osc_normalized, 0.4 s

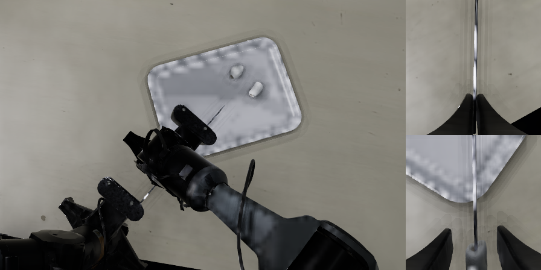R 202 58 40, 7 7 -100, -48 -87 -10, 39. L 94 120 44, 25 -14 -96, -51 -86 -1, 1. Camera 70 -27 888, 24 4 -97, 16 -99 0

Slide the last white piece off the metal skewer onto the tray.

[-0.015, 0.009, 0.000, 0.001, 0.000, 0.004, 0.19, 0.000, 0.000, 0.000, 0.000, 0.000, 0.000, 1.00]
